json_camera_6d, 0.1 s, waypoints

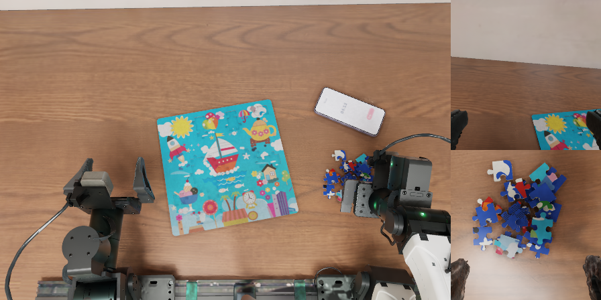R 310 92 815, 3 -10 99, 100 9 -2, 94. L -214 30 725, 2 -91 41, 99 -3 -10, 94. Camera 890, -2 -33 -95
{"right": {"position": [0.310, 0.092, 0.815], "rotation": [0.085, -0.992, -0.098, 0.996, 0.087, -0.022], "gripper": 0.094}, "left": {"position": [-0.214, 0.030, 0.725], "rotation": [-0.101, -0.412, -0.905, 0.995, -0.027, -0.099], "gripper": 0.094}}

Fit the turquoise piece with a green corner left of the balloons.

{"right": {"position": [0.314, 0.082, 0.818], "rotation": [0.079, -0.997, 0.007, 0.996, 0.078, -0.041], "gripper": 0.094}, "left": {"position": [-0.214, 0.030, 0.725], "rotation": [-0.101, -0.412, -0.905, 0.995, -0.026, -0.099], "gripper": 0.094}}
